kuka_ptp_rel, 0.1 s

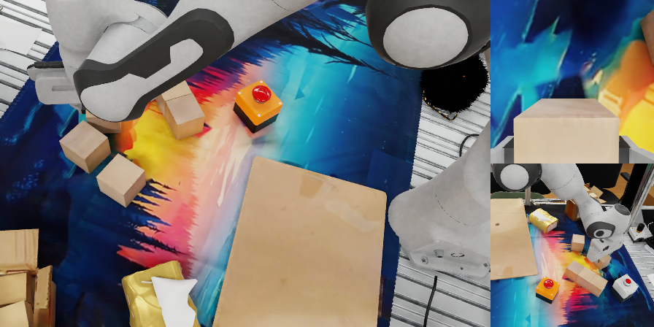R joints 6 44 -2 -97 3 140 109, 669 44 49, -2 0 -100, -88 -47 1, 58. Camera 372 437 737, 1 -49 -87, -93 -32 17

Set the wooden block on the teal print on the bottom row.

PTP_REL {A1 -0.37, A2 -1.68, A3 0.09, A4 -1.07, A5 -0.14, A6 -0.44, A7 -1.24}
GRIP(17.4)
